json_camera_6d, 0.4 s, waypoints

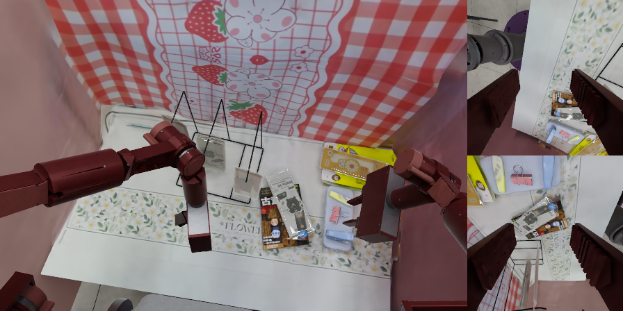R 301 148 911, -28 31 91, -31 87 -39, 50. L -78 184 864, -1 58 82, -12 -81 57, 50. Camera 1146, 0 -41 -91
{"right": {"position": [0.301, 0.148, 0.911], "rotation": [0.911, 0.387, 0.143, -0.308, 0.868, -0.391], "gripper": 0.050}, "left": {"position": [-0.078, 0.184, 0.864], "rotation": [-0.993, 0.089, -0.079, -0.119, -0.810, 0.574], "gripper": 0.050}}

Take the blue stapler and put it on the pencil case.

{"done": true}
